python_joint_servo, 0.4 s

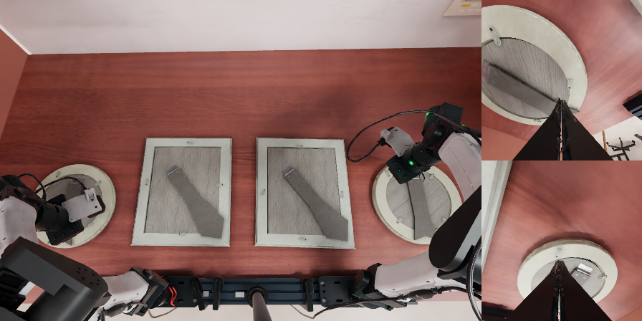R joints -23 101 67 -51 1 -52, 302 -379 56, 6 -4 -100, 49 -87 6, 0. L joints 53 90 54 -50 -2 110, 164 472 62, 3 9 -100, -84 -53 -7, 0. Camera 64 34 795, 34 1 -94, 0 -100 -2
right.servo_j([-0.406, 1.765, 1.166, -0.890, 0.013, -0.912])
right.gripper.move(0.000)
left.servo_j([0.920, 1.573, 0.950, -0.875, -0.029, 1.928])
left.gripper.move(0.000)

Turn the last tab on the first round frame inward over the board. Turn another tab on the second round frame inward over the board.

right.servo_j([-0.406, 1.765, 1.166, -0.889, 0.006, -0.912])
left.servo_j([0.919, 1.557, 0.922, -0.865, -0.001, 1.951])
